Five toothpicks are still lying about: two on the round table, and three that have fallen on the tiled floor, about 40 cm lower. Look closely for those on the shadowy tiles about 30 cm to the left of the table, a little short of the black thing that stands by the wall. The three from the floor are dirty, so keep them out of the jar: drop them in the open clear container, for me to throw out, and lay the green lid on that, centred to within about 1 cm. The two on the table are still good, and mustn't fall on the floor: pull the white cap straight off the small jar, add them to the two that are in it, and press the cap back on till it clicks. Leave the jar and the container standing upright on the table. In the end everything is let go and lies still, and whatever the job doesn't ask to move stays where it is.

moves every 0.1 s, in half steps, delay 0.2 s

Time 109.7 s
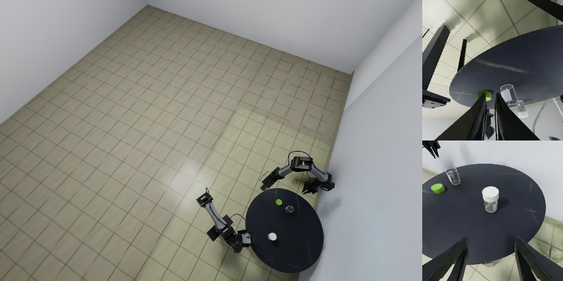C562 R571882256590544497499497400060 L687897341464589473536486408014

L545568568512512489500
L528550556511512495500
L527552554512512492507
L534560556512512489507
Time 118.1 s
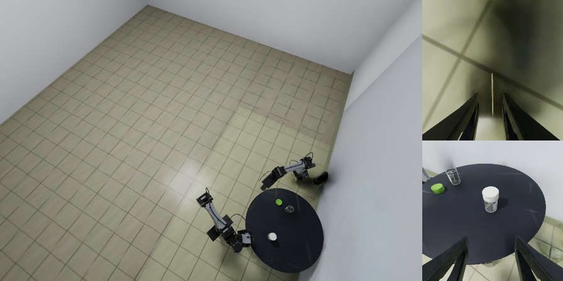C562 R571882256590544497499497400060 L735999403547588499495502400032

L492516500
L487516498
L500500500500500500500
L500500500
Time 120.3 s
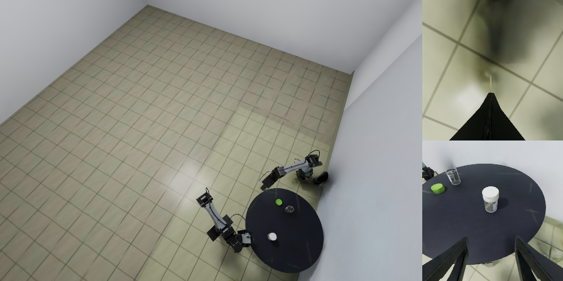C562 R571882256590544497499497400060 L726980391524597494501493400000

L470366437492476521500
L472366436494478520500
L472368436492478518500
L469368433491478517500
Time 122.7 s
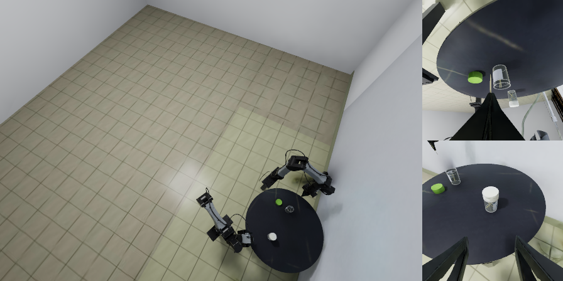C562 R571882256590544497499497400060 L674884327459585469547491412000

L432452429489486527500
L448456445490486521500
L450466445491486522500
L450476448492488524500
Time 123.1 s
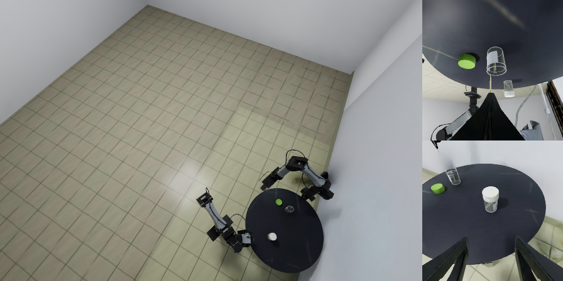C562 R571882256590544497499497400060 L666881320451580466550494414000

L446482449492490524500
L450488459497490525500
L453494471499490525500
L461498482502492523500
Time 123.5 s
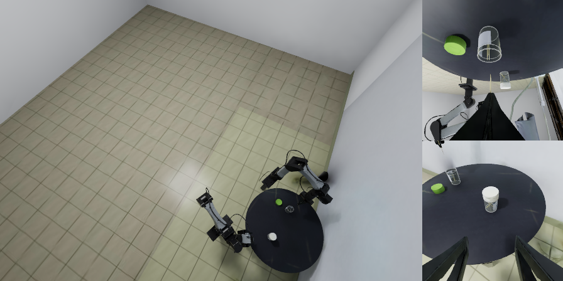C562 R571882256590544497499497400060 L661879312448576461553493415000

L468506492502492520500
L476512498504494516500
L477516502504496513500
L479518501503498511500
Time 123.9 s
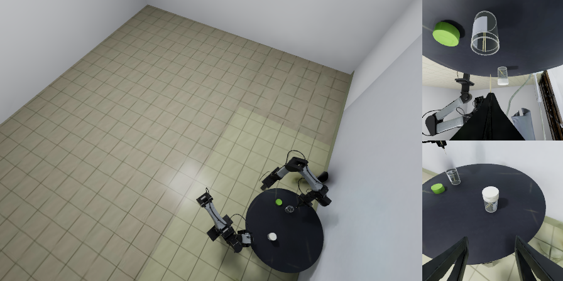C562 R571882256590544497499497400060 L659881310445573459555495417000

L477518502503498511500
L479518504503498511500
L479512504503498511500
L479506504503498511500
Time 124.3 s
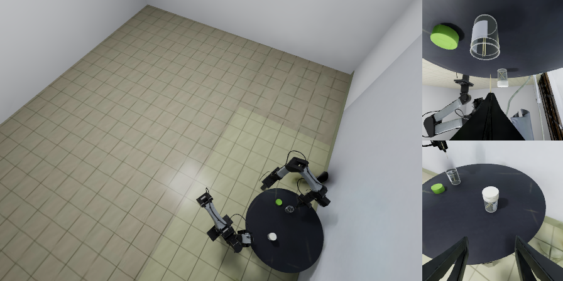C562 R571882256590544497499497400060 L659883309445573459556496417000

L479502504503498511500
L480500502503498511500
L480500502501498510500
L480500502501498510500
L480500502501498510500
L480500502501498510500
L480500502501498510500
L479500504503498509500
L480498505503498509500
L480498505504498510500
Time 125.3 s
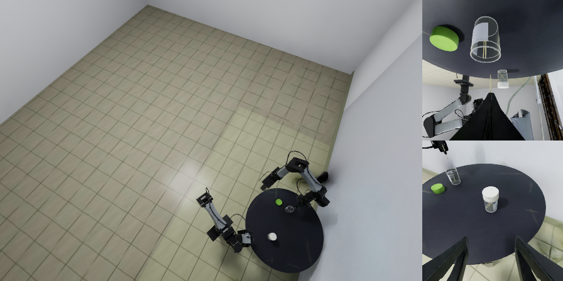C562 R571882256590544497499497400060 L659884309444572459556496417000

L482498504503498509500
L482498504501498510500
L482498504503498509500
L482498504503498509500
L482498504503498509500
L482498504503498509500
L482498504503498509500
L483498502501498507500
L487496501
L493494501
L496494501
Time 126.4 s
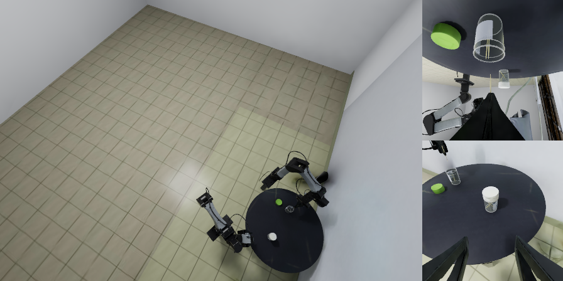C562 R571882256590544497499497400060 L657885310442571460557499418000

L497494500
L497494500
L497494500
L496508501
L494520503
L494536503
L496544501
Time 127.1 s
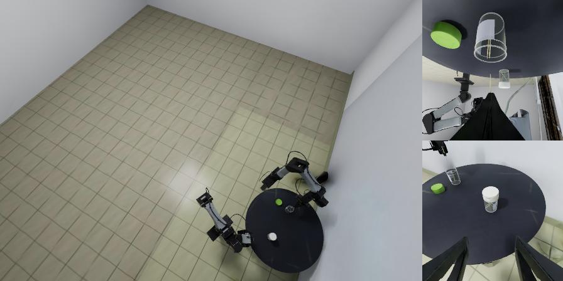C562 R571882256590544497499497400060 L656887310442571460557499418000

L496544501
L496544504
L496534504
L497524503
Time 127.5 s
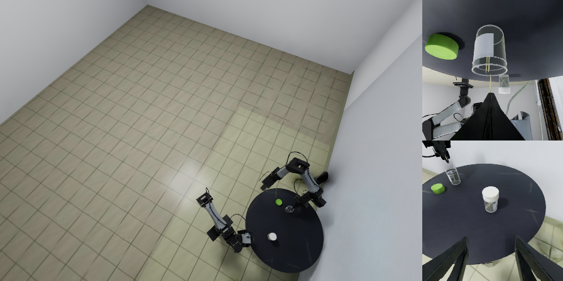C562 R571882256590544497499497400060 L656894310443571459557497418000

L499514501
L499510501
L499508501500500503514
L497506500500500503514
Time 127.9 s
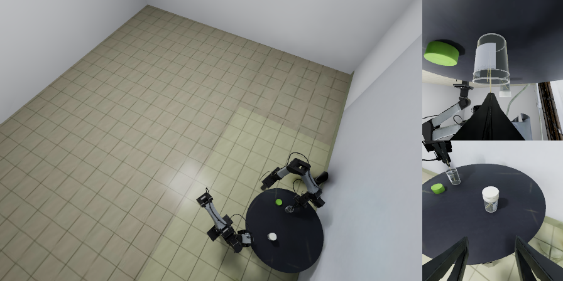C562 R571882256590544497499497400060 L656896310443571459557498418000

L499506501500500503510
L499506501
L499506501
L500506500
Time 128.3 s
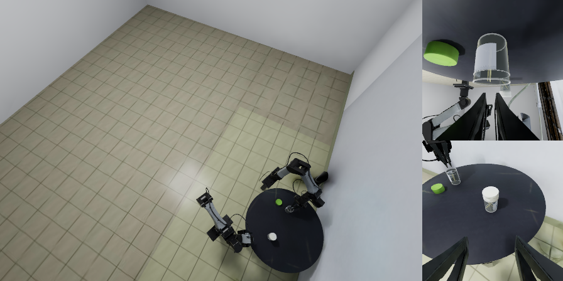C562 R571882256590544497499497400060 L656896310442571459557498418014

L500468500
L500430500
L502418496499506493500
L507418487492510480500
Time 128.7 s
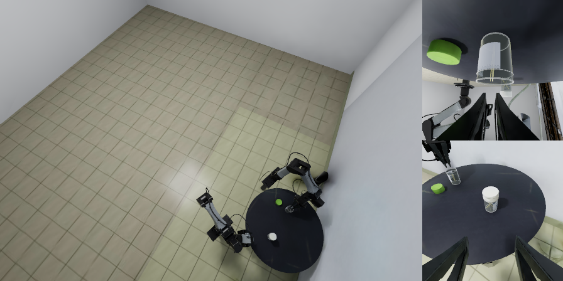C562 R571882256590544497499497400060 L654894312439570462557505418014

L497444497495518469500
L491468508500524459500
L491484517504528455500
L494492520505528451500
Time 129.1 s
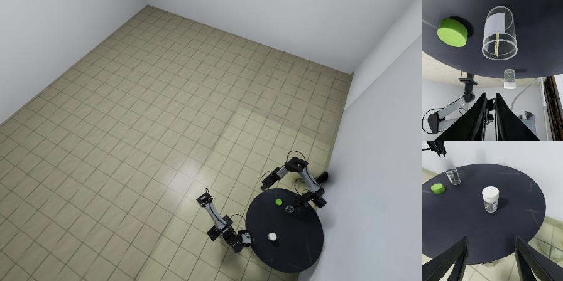C562 R571882256590544497499497400060 L652884311443574466550499414014

L500498520504528449513
L502500520504526449513
L502506523507526449524
L501512524507526449519
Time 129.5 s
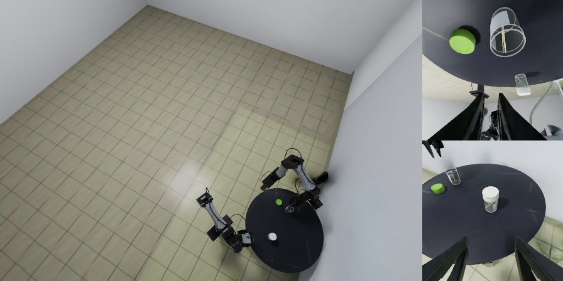C562 R571882256590544497499497400060 L648883313454586476536493407026

L499518528508526451529
L501520530511526451521
L502520528511524451523
L506522527511524451514
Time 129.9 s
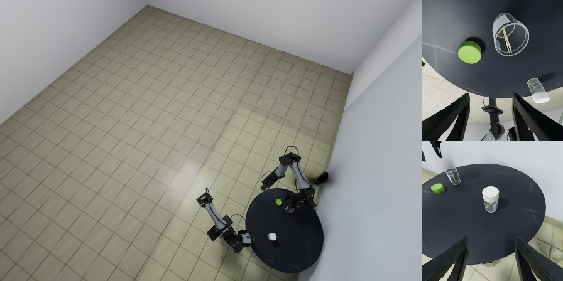C562 R571882256590544497499497400060 L644884316470594485517490402065

L511520526511524451506
L516520523511524451500
L519520520508524451500
L521518519507524449500
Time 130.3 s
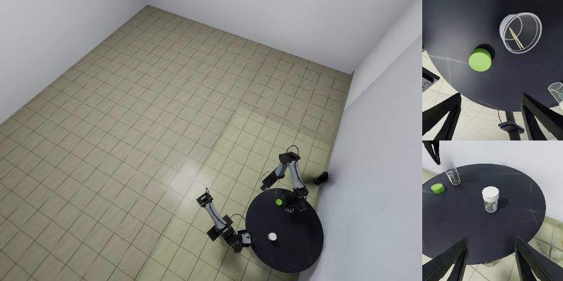C562 R571882256590544497499497400060 L640888319489599496497495400078

L521524516504524449500
L525528512501520452500
L528522509500514462500
L530516505499506473500
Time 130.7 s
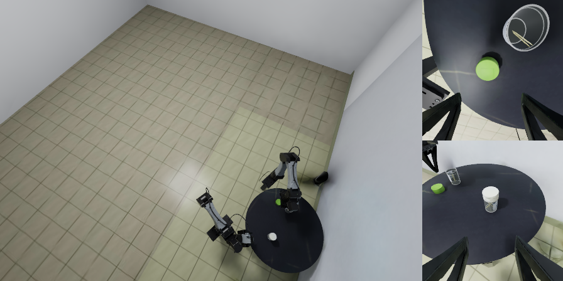C562 R571882256590544497499497400060 L638892321506600499483500401078

L525514501498502480500
L521514499498500486500
L517514500499500487500
L517514500500500489500
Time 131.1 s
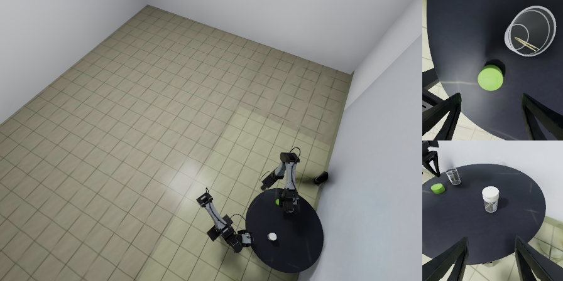C562 R571882256590544497499497400060 L639896322513599499480501402078

L517516500500500489500
L516518502500500489500
L517514503502500490500
L517508503502500490500
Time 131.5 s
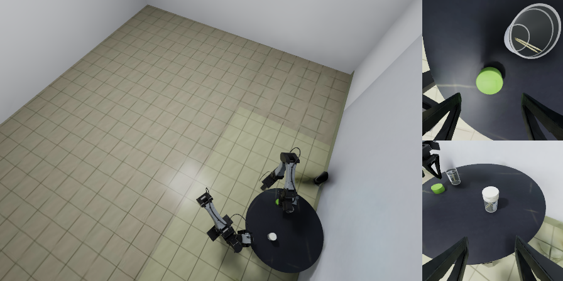C562 R571882256590544497499497400060 L639898321514599498480500402078

L516504502502500490500
L516502502502500490500
L516502499502500490500
L516502499502500490500
L516502499502500490500
L516500499500500492500
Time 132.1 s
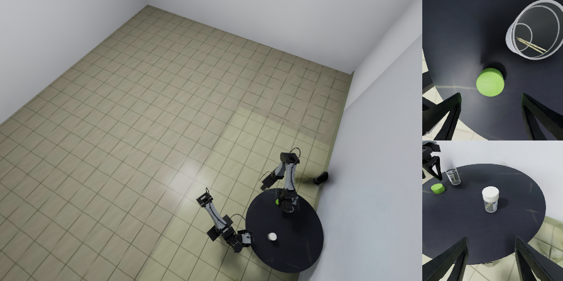C562 R571882256590544497499497400060 L639899322514599498480501402078

L516500499500500492500
L514500500500500492500
L513500499500500492500
L511500500499500493500
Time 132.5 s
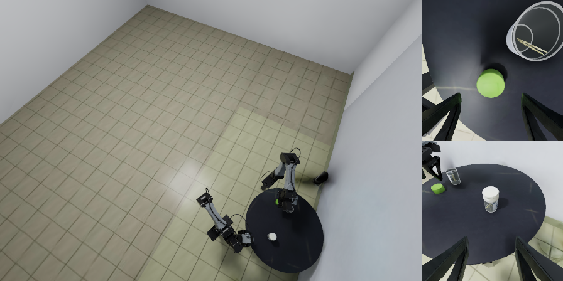C562 R571882256590544497499497400060 L640899322515599499481501402078

L511500500500500494500
L511500500500500494500
L511500500500500494500
L510500499500500494500
L510500499500500494500
L511500500500500494500
L511500500500500494500
L511500500500500494500
L510500499500500494500
L508500500500500494500
L508500500
L508500500
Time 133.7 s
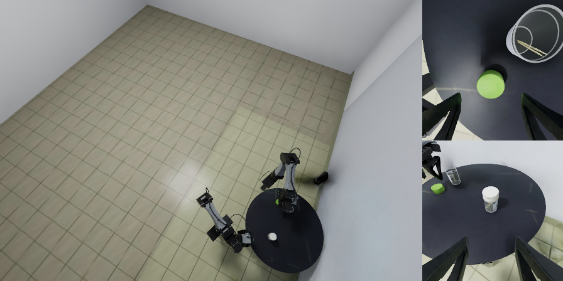C562 R571882256590544497499497400060 L640899322516599498481501402078

L508500500
L508500500
L503514503
L496528504
L497544508
L501552507
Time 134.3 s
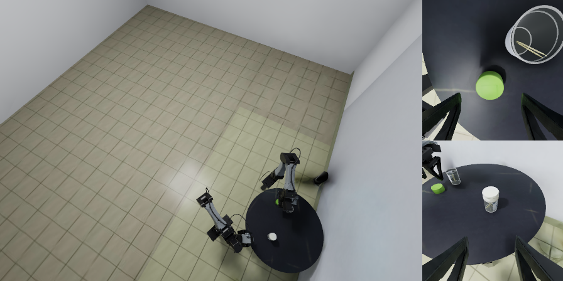C562 R571882256590544497499497400060 L640901321516599497480500402078

L504546507
L504538507
L504524504
L504516504
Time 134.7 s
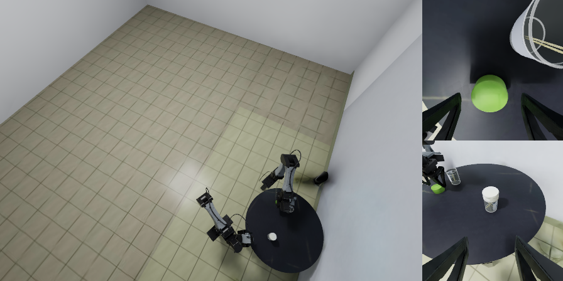C562 R571882256590544497499497400060 L639908322516599498481501402078

L506508503502502496495
L506504503502502496495
L504504502502502496492
L504502502502502496492
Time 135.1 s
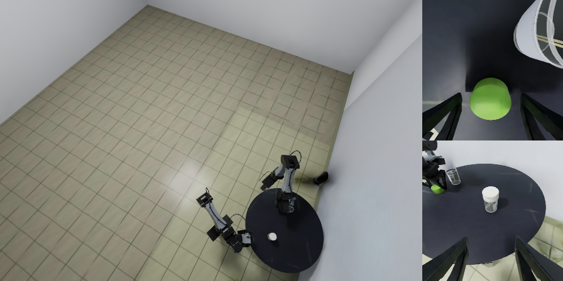C562 R571882256590544497499497400060 L639910322516599498481501402073

L504502502502502496492
L504502502502502496492
L504502502502502496492
L504502502502500496492
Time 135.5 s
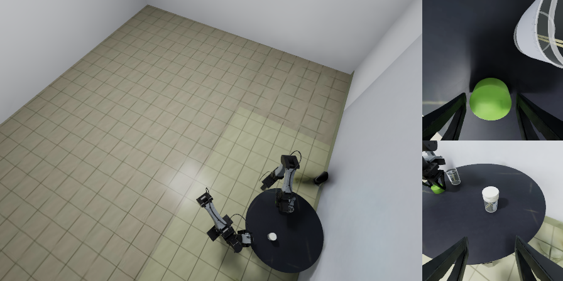C562 R571882256590544497499497400060 L639910322516599498481501402062

L504502502500500497492
L504500502499500496492
L504500502500502497492
L506500500500502497492
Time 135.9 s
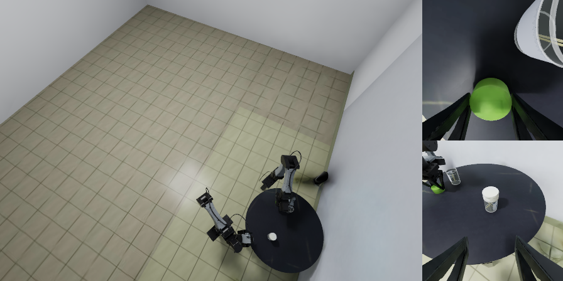C562 R571882256590544497499497400060 L639911322516599499481502402050

L506500500499502496492
L506500500499502496495
L506500500500500497495
L506464500500500497506
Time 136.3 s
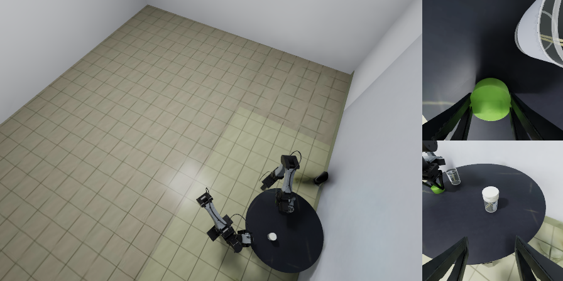C562 R571882256590544497499497400060 L639911322516599499481502402048

L506430500
L499410493
L491404476484500498500
L485398490490494498500
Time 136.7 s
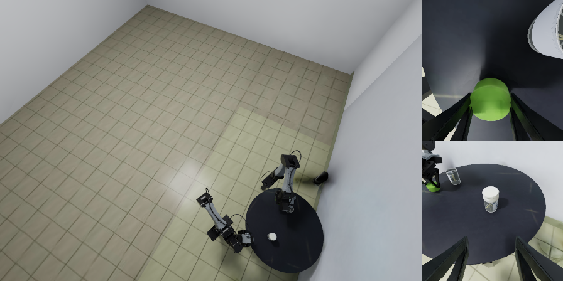C562 R571882256590544497499497400060 L640904325516599504481507402048

L482388498494486500500
L509384466487482498500
L537390437482482498500
L556420425484484498500
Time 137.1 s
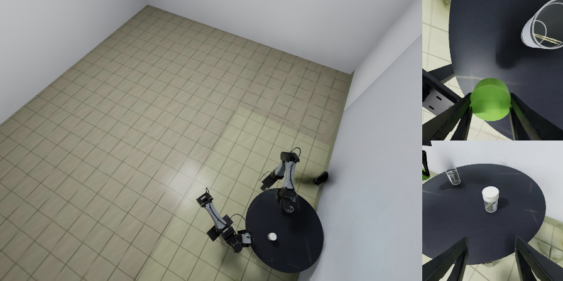C562 R571882256590544497499497400060 L637889326517598506484509402048

L565452429492488497500
L564472436497494494500
L559490443497498494500
L552502450496500496500
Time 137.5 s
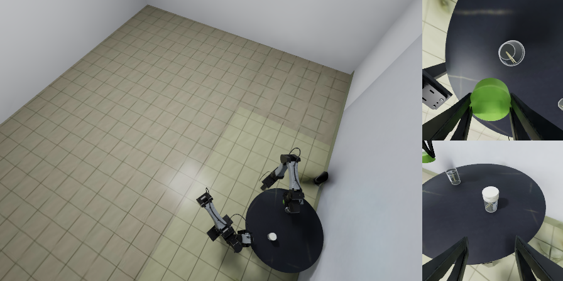C562 R571882256590544497499497400060 L646880316516599502496503400048

L546510459497500497500
L539506463
L533502465496500496500
L525494474
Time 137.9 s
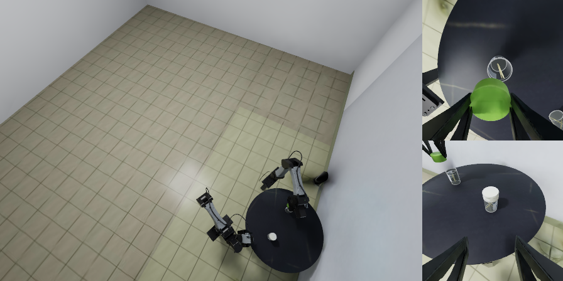C562 R571882256590544497499497400060 L653883310516599504499504400048

L519496479496502496500
L516500485494502497500
L514504486496502496500
L513510493
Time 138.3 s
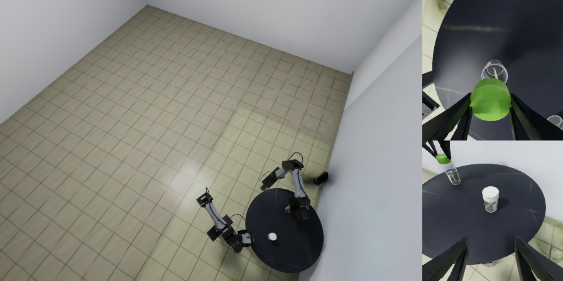C562 R571882256590544497499497400060 L654885308517599502499502400048

L511516500
L511520503
L510516504
L510510504
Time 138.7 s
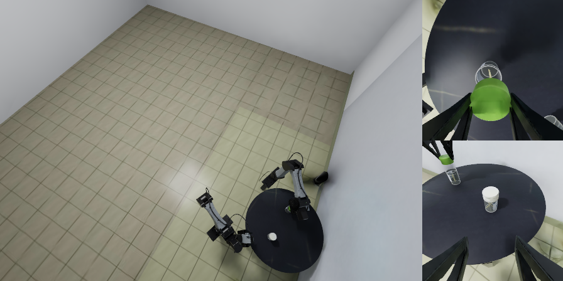C562 R571882256590544497499497400060 L654886307517599500499501400048

L511506503
L511504503
L511504503
L511504503
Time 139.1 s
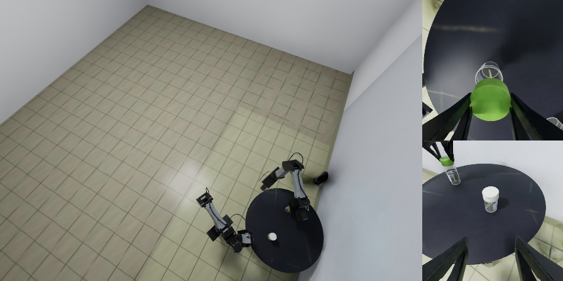C562 R571882256590544497499497400060 L655887307517599501499501400048

L511504503
L511504503
L508504503
L507502502
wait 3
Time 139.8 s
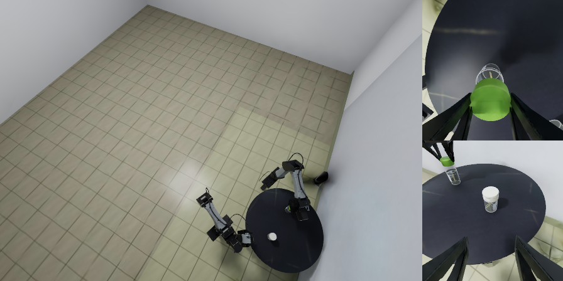C562 R571882256590544497499497400060 L655887307518598502498502400048

hold
L503512503
L504522504
L503524509
L501520507
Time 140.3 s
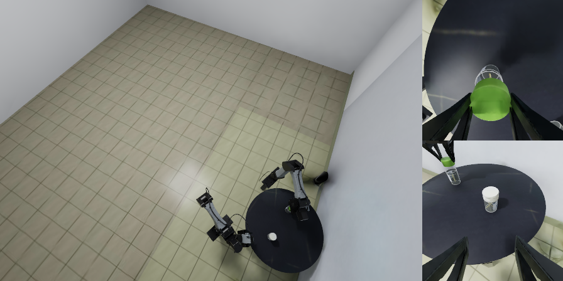C562 R571882256590544497499497400060 L656890307518598501498502400048

L500518503
L500518503
L500518503
L500518503
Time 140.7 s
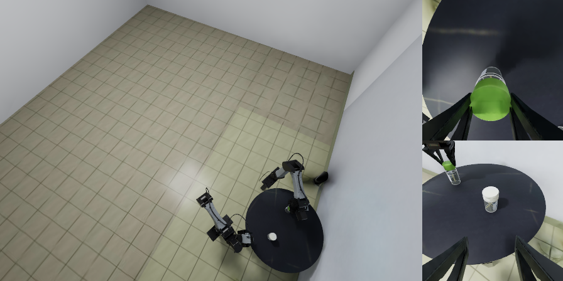C562 R571882256590544497499497400060 L656893308518598501498502400048

L500516500
L500512503
L500510503
L500508503
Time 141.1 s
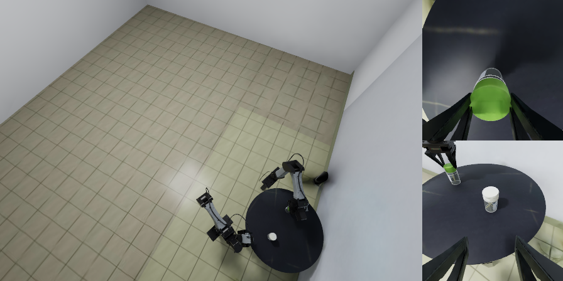C562 R571882256590544497499497400060 L656894307518598501498502400048

L500508503
L500508503
L500508503
L500508503
L500508503
L500508503
L498508504501500501538
L500508503501500501538
L498504504501500501519
hold
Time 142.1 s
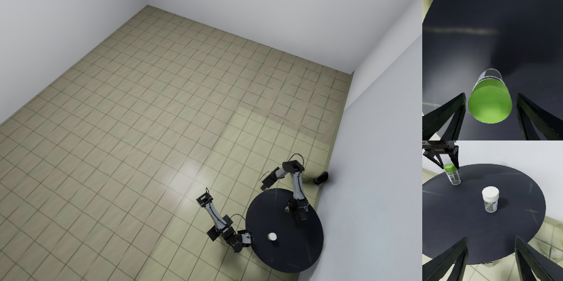C562 R571882256590544497499497400060 L656896308518598502498502400085

hold
L499496499
L499468499
L499440499
L497422500490500498500
L496414496477500497500
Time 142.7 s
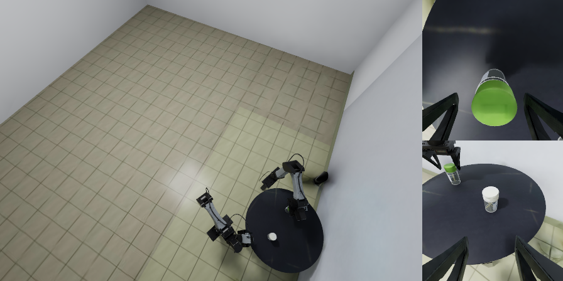C562 R571882256590544497499497400060 L656895310517598506498507400085

L490422521472500494500
L485432531468500492500
L483454543472500494500
L485474534482500495500
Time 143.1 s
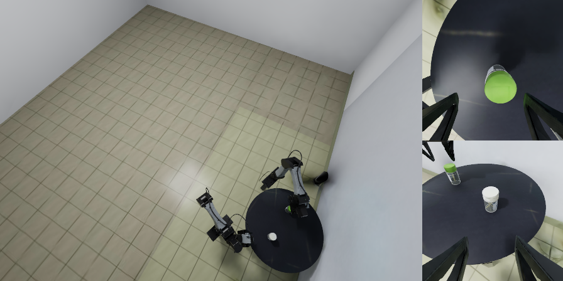C562 R571882256590544497499497400060 L656884313520598495498496400085

L485480525486498497500
L487480521486498497500
L487478521485498495500
L490478518485498495500
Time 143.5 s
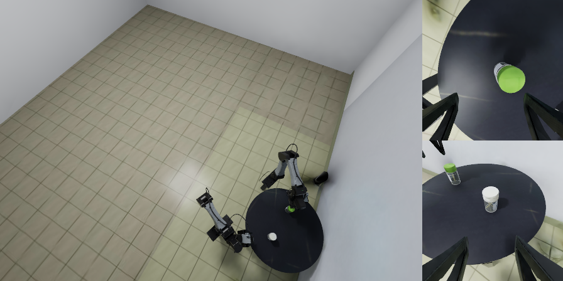C562 R571882256590544497499497400060 L654882319522597489497489401085

L491482517486498497500
L490484515487498498500
L490484515487498498500
L490482512487498498500
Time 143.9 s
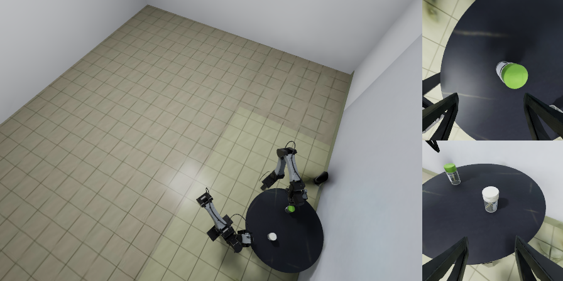C562 R571882256590544497499497400060 L653880323524596483497483401085

L493484510490498498500
L493488507493498498500
L493492504
L493492504
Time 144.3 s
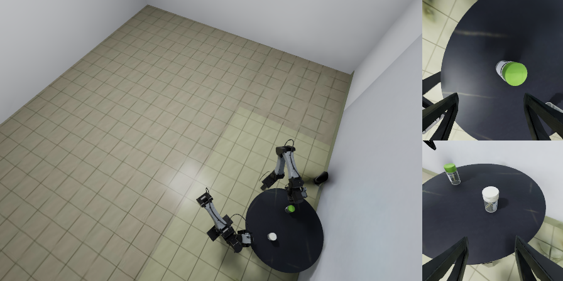C562 R571882256590544497499497400060 L653879324525595480497480402085

L494492503
L494492503
L494492503
L494492503
L494492503
L496492504
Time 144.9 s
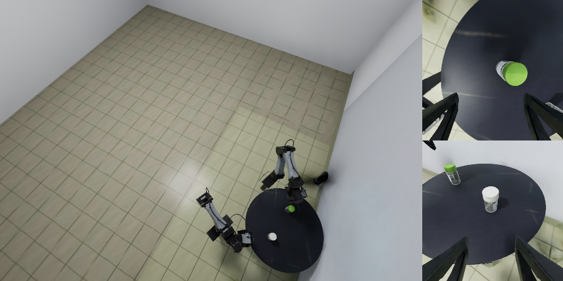C562 R571882256590544497499497400060 L652878324525595480497480402085

L497496503
hold
hold
hold
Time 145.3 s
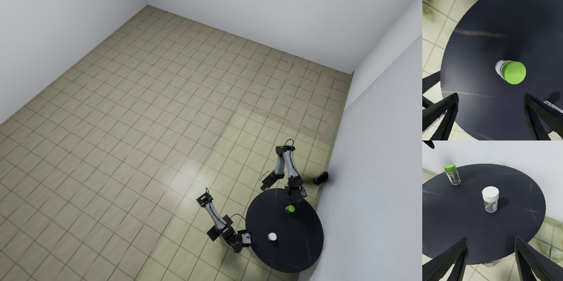C562 R571882256590544497499497400060 L652878324525594478498478402085

hold
hold
hold
hold
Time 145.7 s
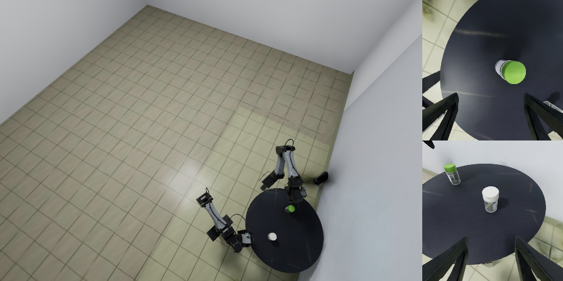C562 R571882256590544497499497400060 L652878324525594478498478402085

hold
hold
hold
hold
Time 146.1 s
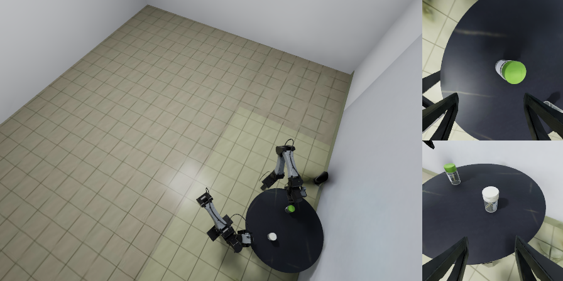C562 R571882256590544497499497400060 L652878324525594479498478402085

hold
hold
